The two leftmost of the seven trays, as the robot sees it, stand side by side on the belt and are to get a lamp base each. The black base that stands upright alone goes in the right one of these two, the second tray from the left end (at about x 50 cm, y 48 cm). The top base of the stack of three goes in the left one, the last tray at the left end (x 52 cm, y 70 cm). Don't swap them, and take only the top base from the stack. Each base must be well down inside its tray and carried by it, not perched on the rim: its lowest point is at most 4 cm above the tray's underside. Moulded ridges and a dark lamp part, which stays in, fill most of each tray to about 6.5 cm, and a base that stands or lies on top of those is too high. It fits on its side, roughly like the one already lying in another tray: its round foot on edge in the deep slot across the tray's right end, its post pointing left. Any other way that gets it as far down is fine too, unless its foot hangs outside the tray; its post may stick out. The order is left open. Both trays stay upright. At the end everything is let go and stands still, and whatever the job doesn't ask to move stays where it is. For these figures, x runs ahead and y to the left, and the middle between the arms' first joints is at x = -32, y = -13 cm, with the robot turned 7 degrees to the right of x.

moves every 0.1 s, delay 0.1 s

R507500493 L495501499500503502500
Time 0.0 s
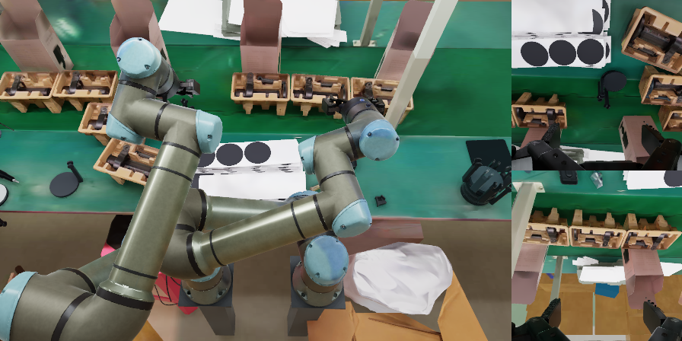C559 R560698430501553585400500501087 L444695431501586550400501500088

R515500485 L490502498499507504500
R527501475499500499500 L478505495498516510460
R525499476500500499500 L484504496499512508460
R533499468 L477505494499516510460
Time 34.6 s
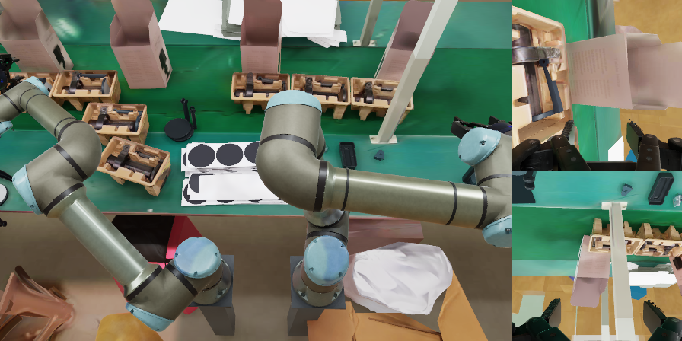C559 R637698409501553585400500501087 L287746513506550586510414549060

hold
hold
hold
hold
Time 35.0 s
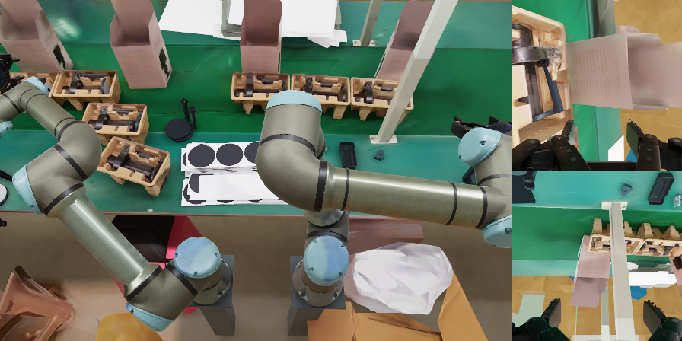C559 R637698409501553585400500501087 L287746513506550586510414549060

done
